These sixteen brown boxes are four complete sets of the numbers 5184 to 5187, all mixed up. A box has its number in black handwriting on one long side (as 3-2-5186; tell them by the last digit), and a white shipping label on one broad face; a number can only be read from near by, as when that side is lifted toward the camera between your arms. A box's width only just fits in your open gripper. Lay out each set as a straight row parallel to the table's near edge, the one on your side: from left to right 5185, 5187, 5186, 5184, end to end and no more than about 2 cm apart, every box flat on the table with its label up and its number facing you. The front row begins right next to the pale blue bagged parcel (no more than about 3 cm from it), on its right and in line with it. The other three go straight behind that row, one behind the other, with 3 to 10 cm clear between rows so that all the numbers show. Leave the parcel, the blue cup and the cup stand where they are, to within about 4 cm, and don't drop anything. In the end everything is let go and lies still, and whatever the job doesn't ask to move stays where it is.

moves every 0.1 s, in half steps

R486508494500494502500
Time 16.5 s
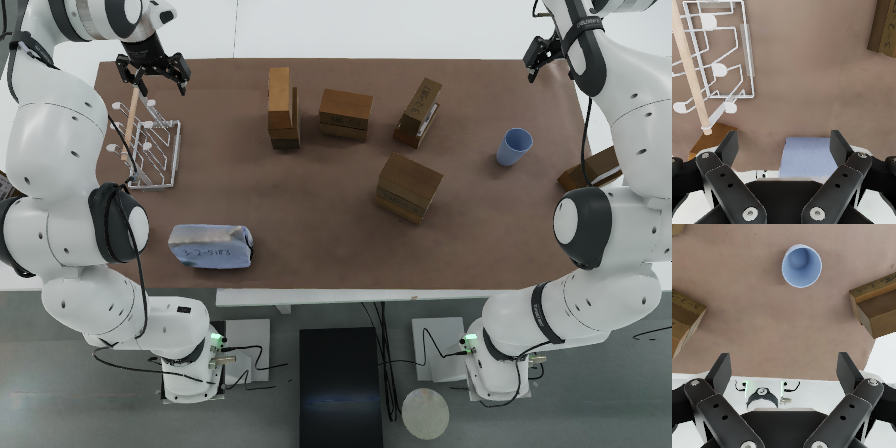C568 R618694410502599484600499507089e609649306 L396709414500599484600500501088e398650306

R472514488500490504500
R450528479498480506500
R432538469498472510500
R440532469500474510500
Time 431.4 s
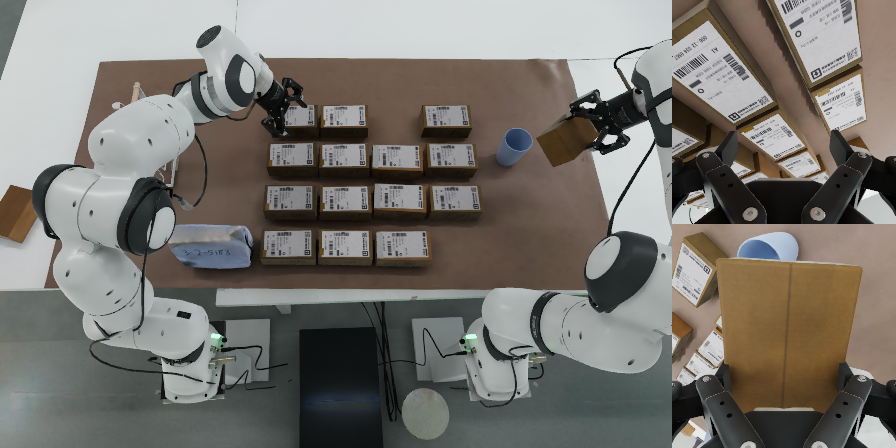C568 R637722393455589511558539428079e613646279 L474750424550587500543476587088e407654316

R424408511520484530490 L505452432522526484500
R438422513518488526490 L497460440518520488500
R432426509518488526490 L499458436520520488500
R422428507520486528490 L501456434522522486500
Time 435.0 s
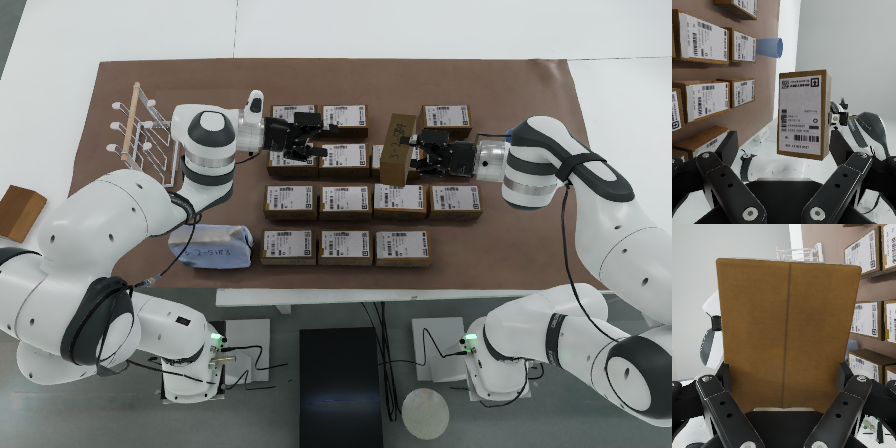C568 R531714378404516524514598490079e617651258 L500712384595529504529405506088e400647277

R432502525514504518490 L514492464512502500500
R440494531514504516490 L514494470510502500500
R444490531514506518490 L512496474510500502500
R446488529512506516490 L512498476510500502500
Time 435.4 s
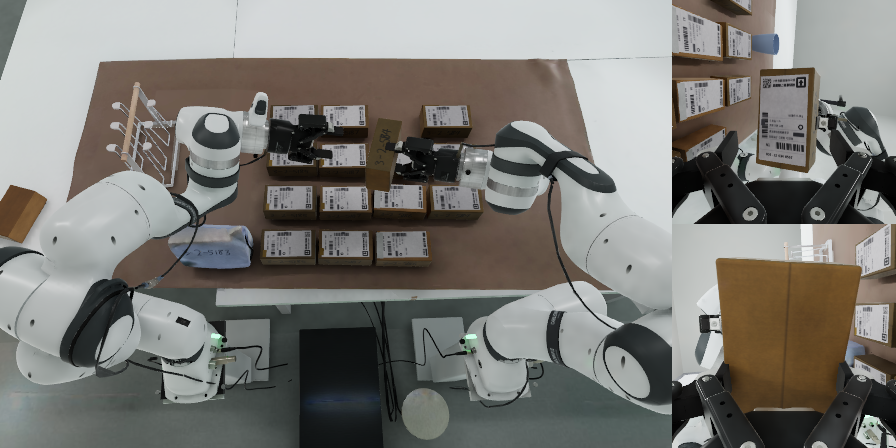C568 R524717377404511524510599495079e616649263 L502712382596528503528404506088e401647277

R452484529512504516490 L510498478510500502500
R458482529510504514490 L508498480510500502500
R464478530510504516490 L508498482510500502500
R464476532510504516490 L506498484510500502500
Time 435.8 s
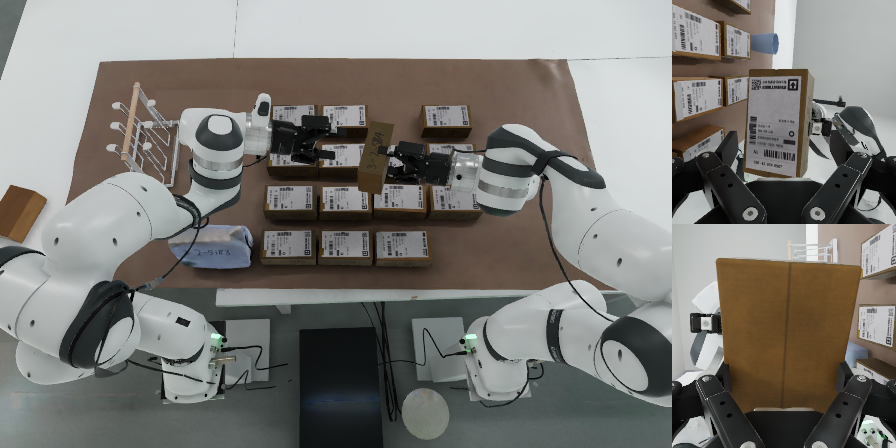C568 R520719376403509524508600498079e615648266 L504712382596528504528404506088e401647277

R464474532510504516490 L508498484510502504500
R464476532508504516490 L508498484510502504500
R466474532508504514490 L508498486510502504500
R470472532508504514490 L506498486510500502500
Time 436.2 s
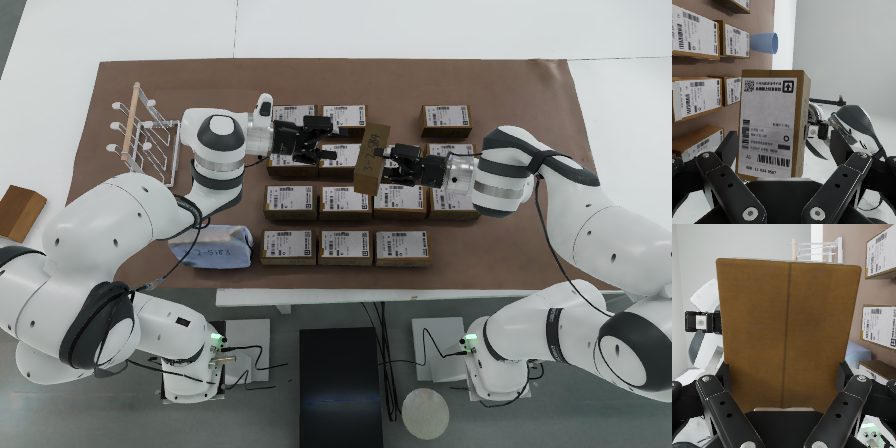C568 R518720376403507524507600499079e615648268 L505712382596528504528404506088e401647277

R474470534506506514490 L504500488510500502500
R478468536506506514490 L502500488510500502500
R480470536506506512490 L502500486510502502500
R480470536506504512490 L502500486510502502500
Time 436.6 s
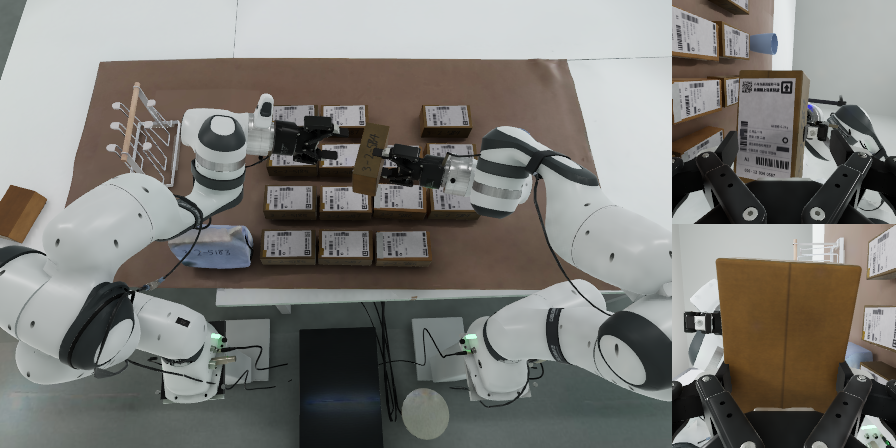C568 R517719376403506525506600500079e614647269 L505712381596528504528404504088e401647277

R480470534506504512490 L500500488508500502500
R482476532504504510490 L498500490
R488486526502504506490 L494498490
R494494516 L492496490
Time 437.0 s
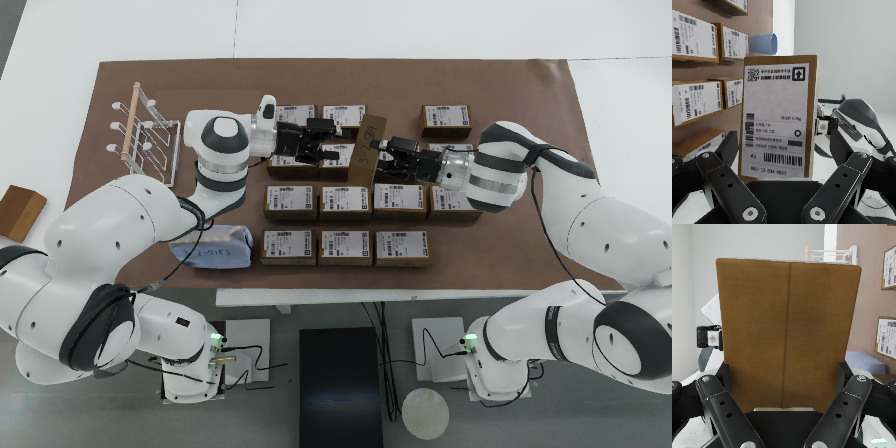C568 R515716380404501526502600502079e613647272 L506712381596529504529404502088e401647276

R498498506 L490496492
R502496498 L490498492
R504496494 L492500496
R504496494 L496500498
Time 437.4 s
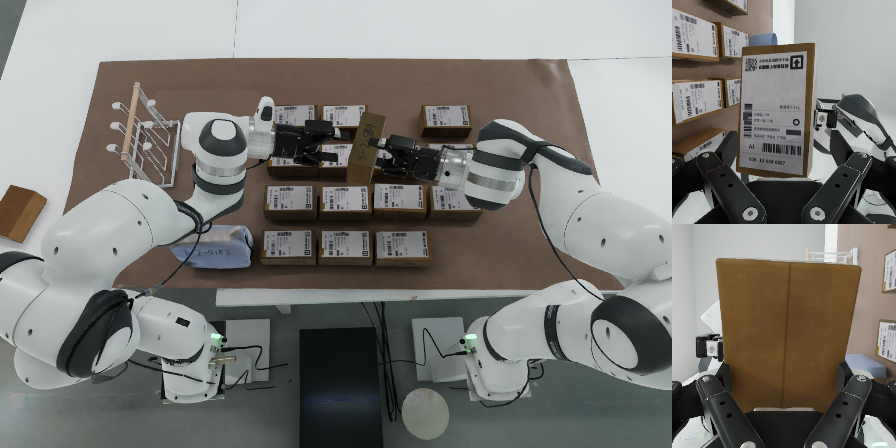C568 R514716381404501527501600502079e612647273 L505712380596529505529404501088e401647274

R504496494
R504496494
R504496494 L500500504
R504496494
R504496494
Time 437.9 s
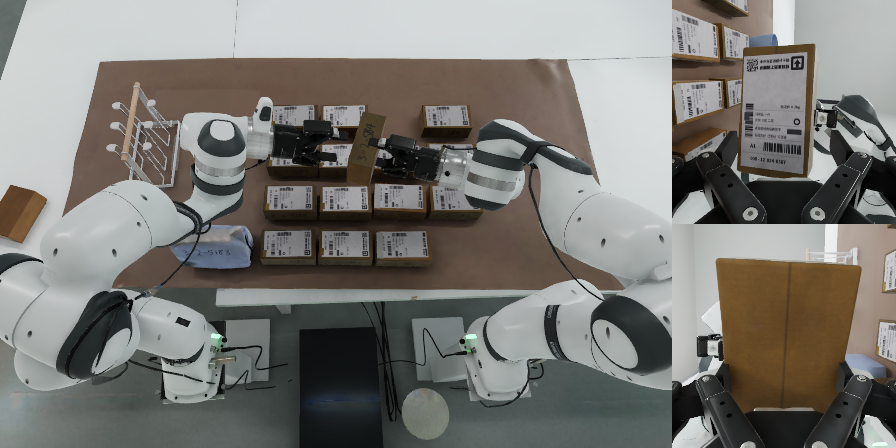C568 R514716381404501527501600502079e612647273 L505712380596529505529404501088e401647274

R504496494
R504496494
R504498494
R504500494
R504502494
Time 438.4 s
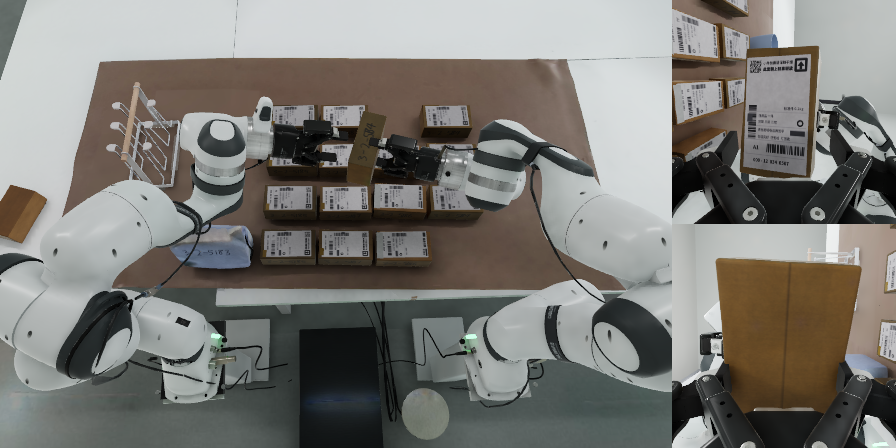C568 R514716381404500527501600502079e613647272 L505712380596529505529404501088e401647274

R502502496
hold
hold
hold
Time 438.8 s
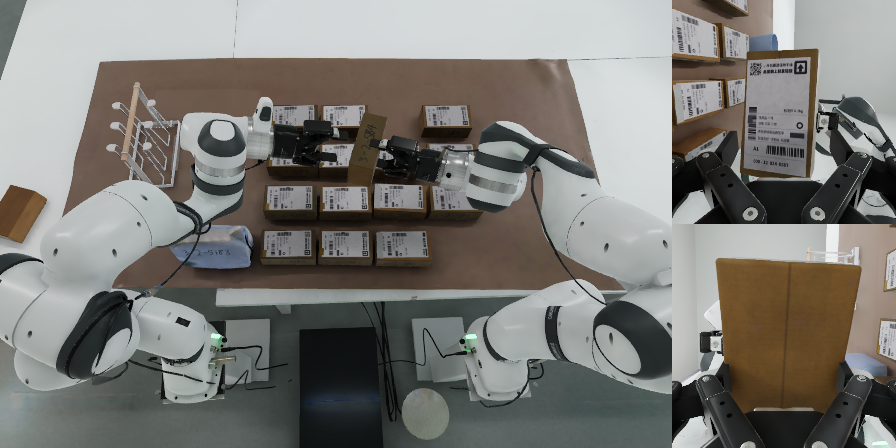C568 R515716380404500527501600502079e613647272 L505712380596529505529404501088e401647274

hold
L502498506496502502500
L504498510494502504500
L516498512494502504500
L530504512496502504500
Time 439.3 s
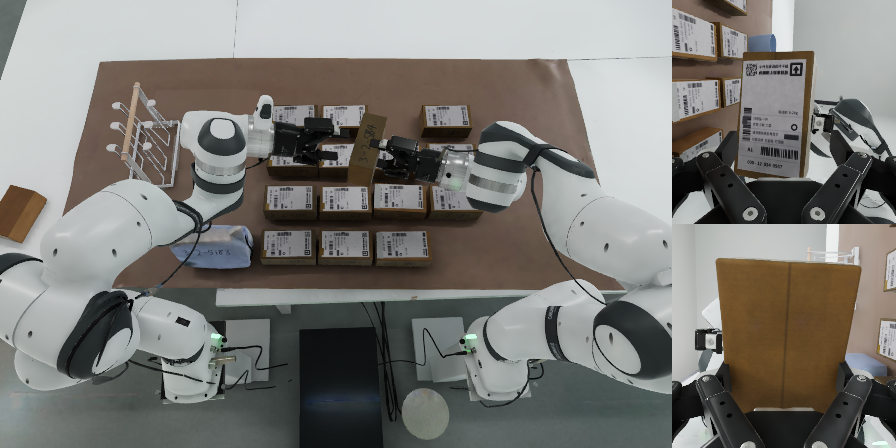C568 R515716380404500527501600502079e613647272 L506710380596528505528404503088e401647274

L540510510498502506500
L544512511
L538516514
L530520514
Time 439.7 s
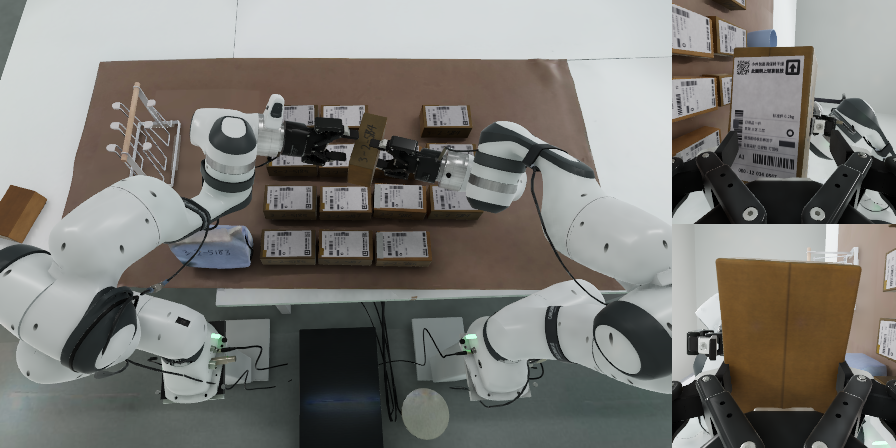C568 R515716380404501527501600502079e613647272 L511711380595530503530405504088e402647277

L518528514
L512536514
L508542512
L508548510
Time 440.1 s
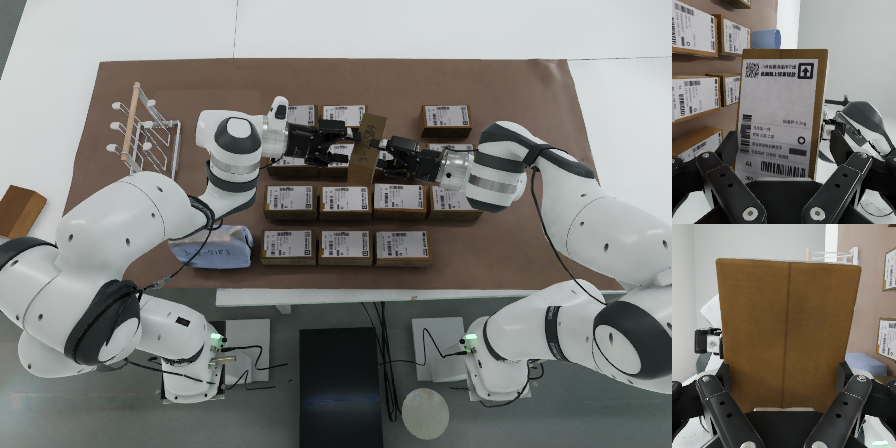C568 R515716380404501527501600502079e613647272 L512714380595530503530405506088e403647279

L506548508504500498500
L506546506
L506538504506500492500
L508532500506500488500
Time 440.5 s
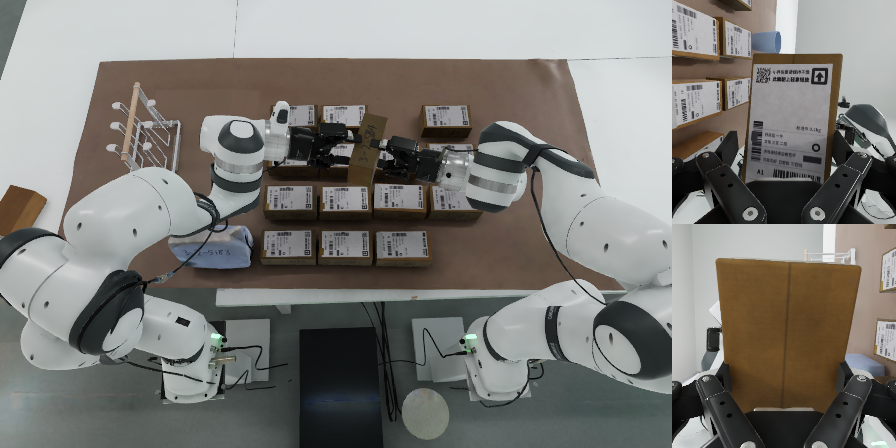C568 R515716380404502527502600501079e613647272 L513718382596527504527404505088e404647283

R498494500 L510528498506500480500
R498494500 L512528498504500476500
R498494500 L514524498504502474500
R498494500 L514522498504502474500
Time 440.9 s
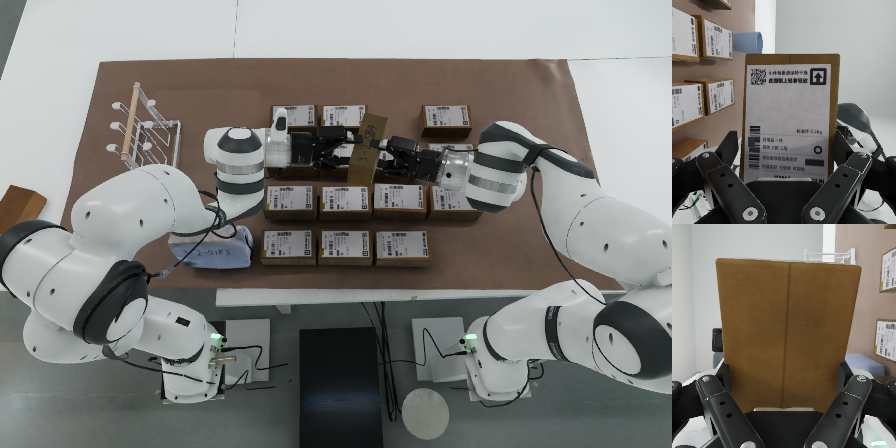C568 R515716380404502527502600501079e613647272 L515718382599514505514401504088e405647286

R498494500 L516512500504502478500
R498494500 L516504500504500480500
R498496500 L516498500504500486500
L514494498504500490500
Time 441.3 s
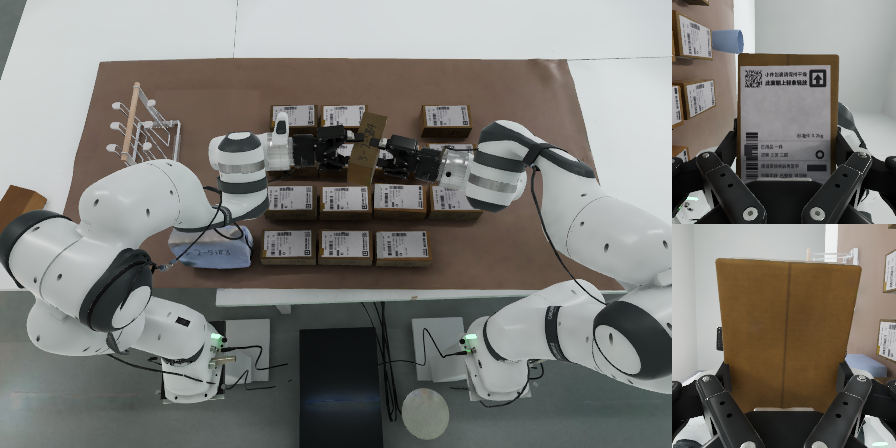C568 R515715380404501527501600502079e613647272 L517716382600503505503400504088e406647290

L510500498504500496500
R502506500 L508504498
R502508500 L506506498
R502508500 L506506500
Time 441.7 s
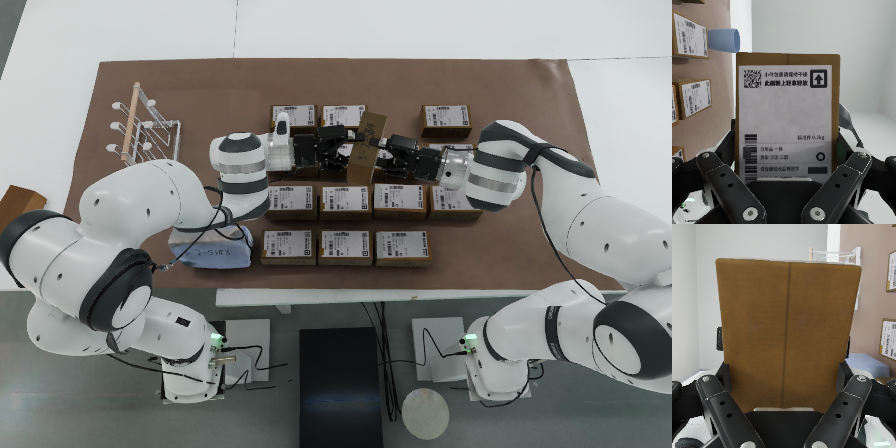C568 R514715380404500526501600502079e613647272 L517715382600502505502400504088e406647290

R502508500 L506506500
R502508500 L504508500
R502508500 L502508502
R502508500 L500508502
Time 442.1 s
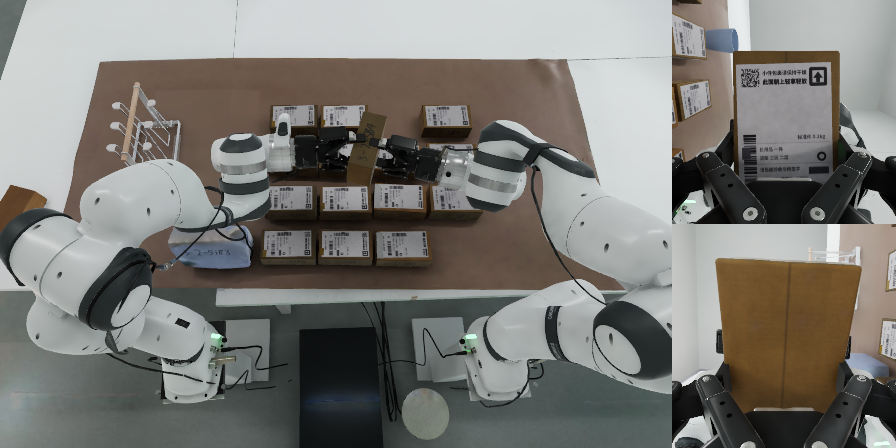C568 R514715380404500527501600502079e613647272 L518715381600501505501400502088e406647290

R502506500 L500506502
R502506502 L500504502
R502504502
hold
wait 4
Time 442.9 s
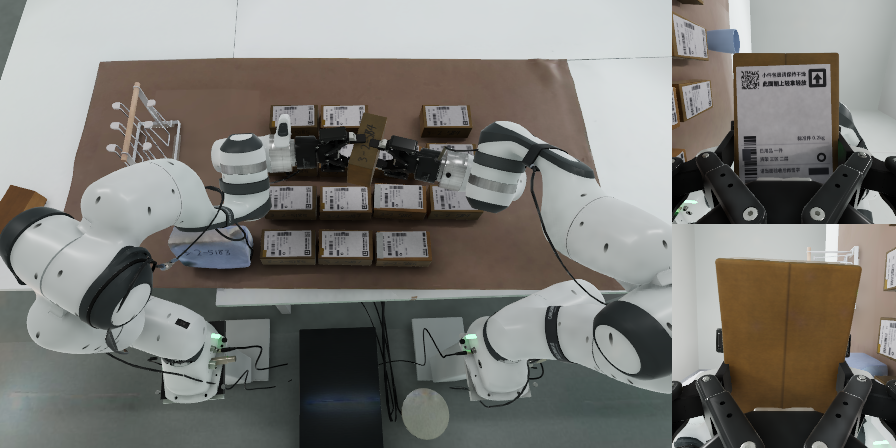C568 R515716380404501527501600502079e613647272 L518716381600502505502400502088e406647291

hold
hold
L500498500500500500460
L502498500500500500460
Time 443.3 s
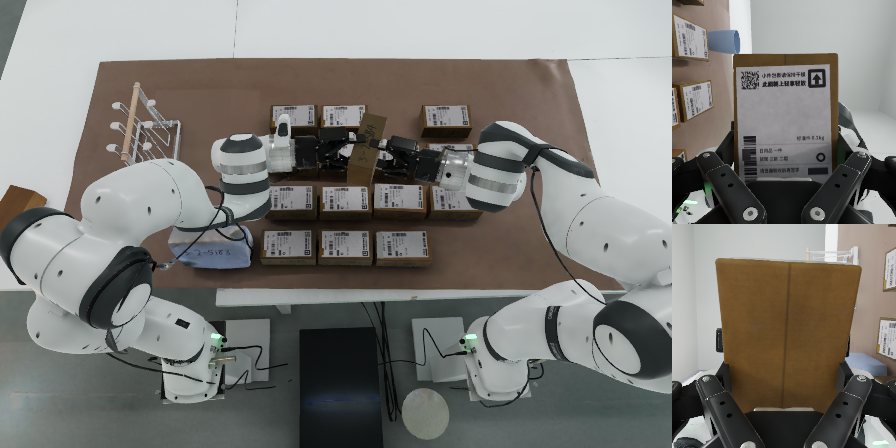C568 R515716380404501527501600502079e613647272 L518716382600502505502400502086e406647291

L502498500500500500460
L502500500500500500460
L502500500500500500460
L502500500500500500460
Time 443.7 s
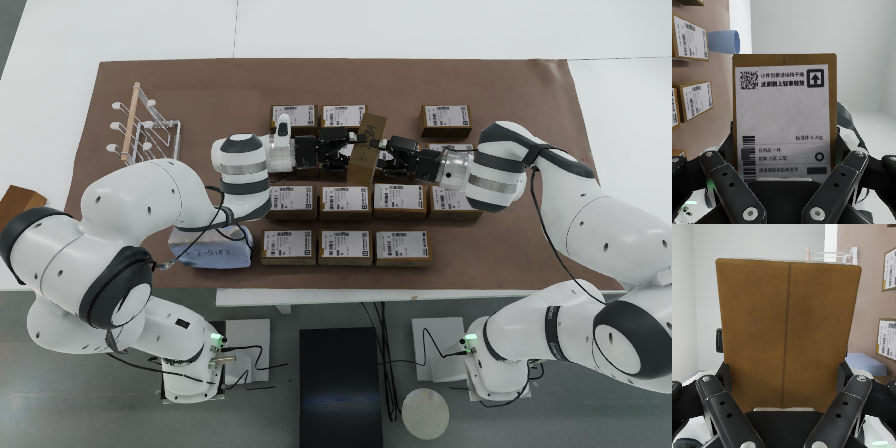C568 R515716380404501527501600502079e613647272 L518716382600502505502400502085e406647291

R500498500500500500514
R500498500500498500510
R508498498500500500510
R516498496500498500507
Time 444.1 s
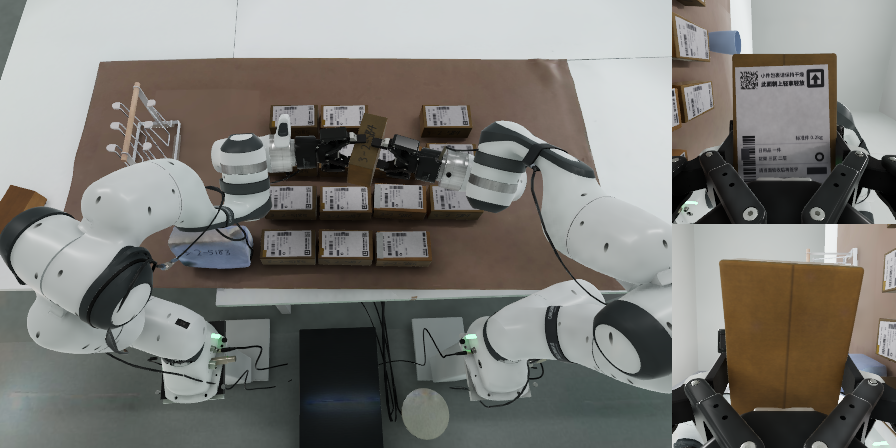C568 R515716381404501527501600501089e613647272 L518717382600502505502400503085e406647291

R530498492 L494496498
R544500485 L486498496
R560498481498496492500 L484502492506502502490
R572498477496496484500 L482506488510502506490
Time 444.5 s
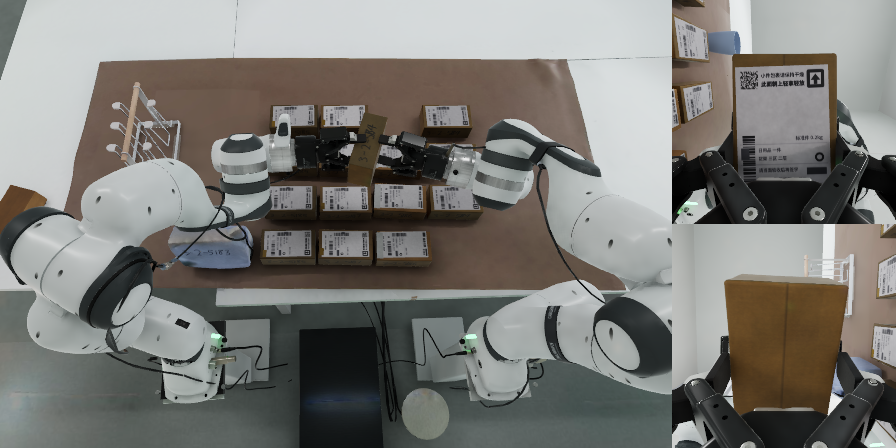C568 R520716383404502528503600501089e614647271 L518716382600502505502400502085e406647291

R580492477494496474500 L490516478518502514490
R582488481492496468500 L498522470522504520490
R584488491489498458500 L519530454530506528490
R582486503489500452500 L535530446536510534490
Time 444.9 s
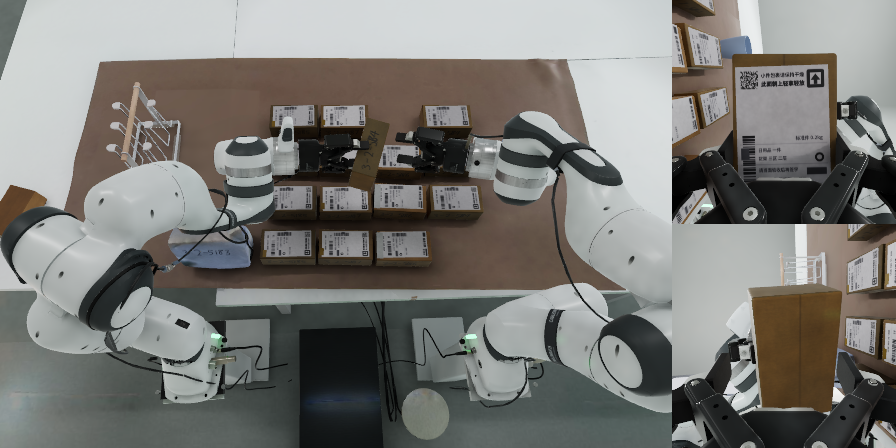C568 R532716383405518525518598496089e615649263 L520722380599510506511401491085e407647290

R580486515487500446500 L549528441542512535490
R576486521487500444500 L555524443544514537490
R574490527487502444500 L555522447544516535490
R574494529487502444500 L555524453544516535490
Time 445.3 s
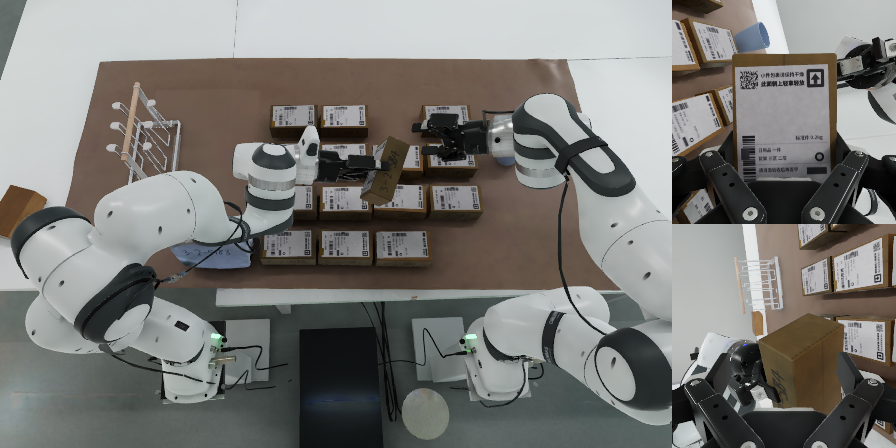C568 R544713387413543523542590490089e613650258 L530727372596527505527408471085e409647288

R574496529487502442500 L557526457542518535490
R572496529487500442500 L562530461542520535490
R572496529485500444500 L568530465540522536490
R572498533483498444500 L572532469540524536490
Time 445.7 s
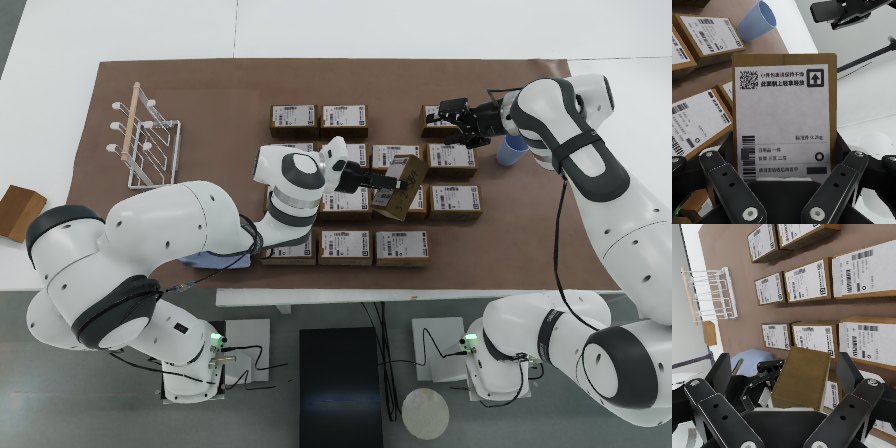C568 R555711391428566521564575485089e609650259 L539732364590544504539423450085e411648289

R574502537481498444500 L576530471538524534490
R575504541481498444500 L578528471538526534490
R575502545481498442500 L580526471534526534490
R575500545481498442500 L580524471532526534490
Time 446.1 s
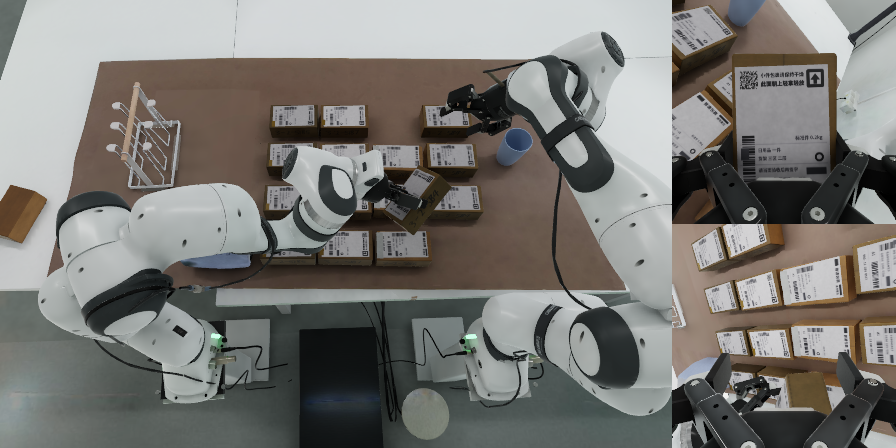C568 R566710395448584516582554481089e606648265 L550736357581559502544443430085e417650294

R575498545481500442500 L580522473530526532490
R577496545481500444500 L580524471530526532490
R577494545481500444500 L580524471528528530490
R579492545481500444500 L580526471528530532490
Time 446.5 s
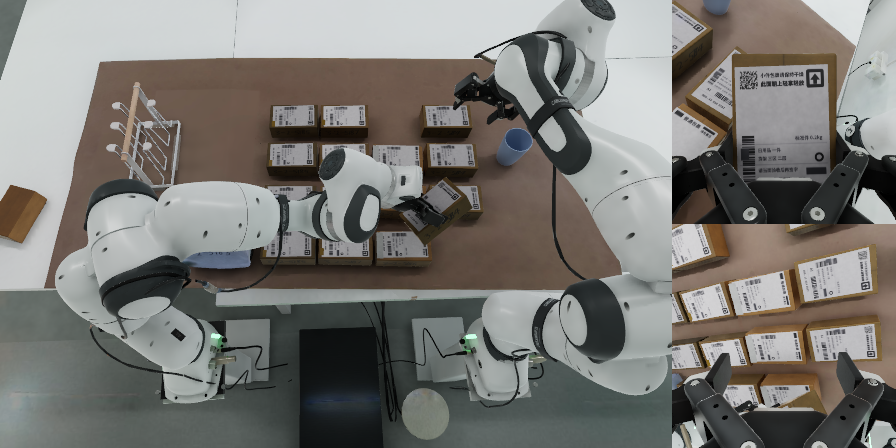C568 R577710400472596509593529477089e603646274 L561739351570572501540463416085e423652300

R571492543483500448500 L578526471526532532490
R563492541485500454500 L576528473524532532490
R550494533488500462500 L570534475522534534490
R542494527490500468500 L566538479522534536490
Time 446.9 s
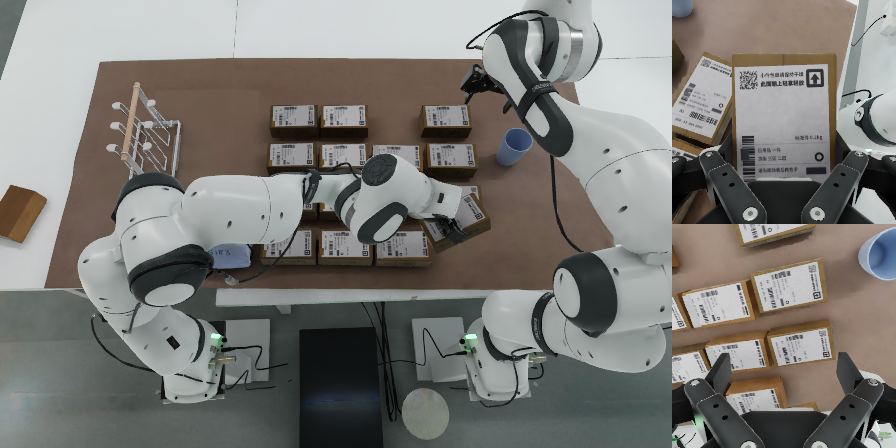C568 R586709404492600502597508476089e603646283 L573743344558581500528480406085e431657306

R528494520494500478500 L558548485522534536490
R518496514496500484500 L552556491520534536490
R514496508498502488500 L538562502518532534490
R512496506498502490500 L528562510516526530490
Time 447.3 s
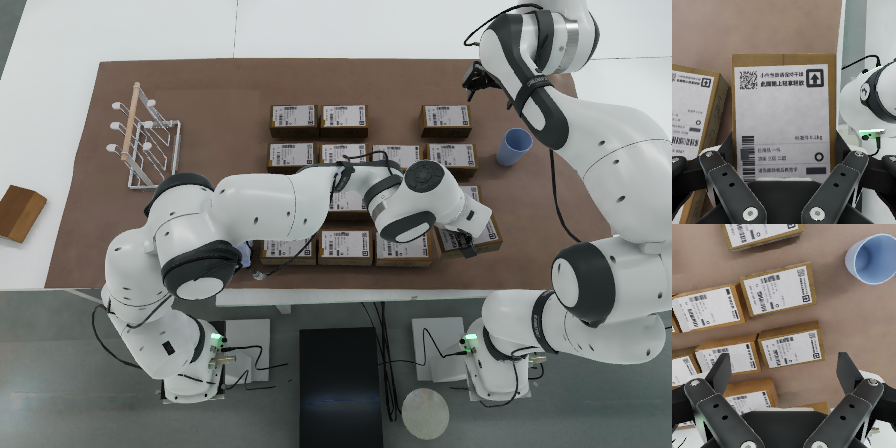C568 R587709406496600501597504476089e603646287 L580751338545589498512492401085e440664309

R510498504498502490500 L518556518514522524490
R510498504498500490500 L508538522512514518490
R506500504498500492500 L500530524510512514490
R504500506 L494522524510510514490
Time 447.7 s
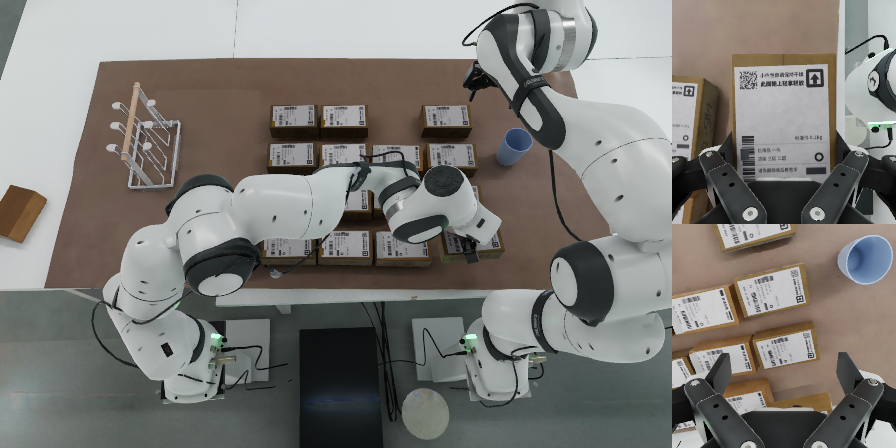C568 R588708406500600500597500476089e603646287 L584758337539592497505495400085e446669311

R502500504 L490520524510510514490
L490520524510510514490
L492518522510508512490
L492520522510506510490
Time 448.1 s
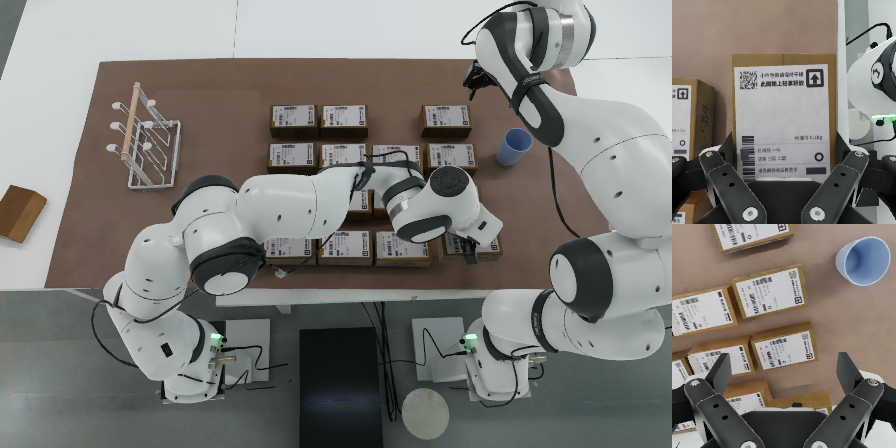C568 R589708407500600500597500476089e603646288 L584760337536593496500496400085e448671312

L492520522510504510490
L490518524510504510490
L488512524508504510490
L488506526508502508490
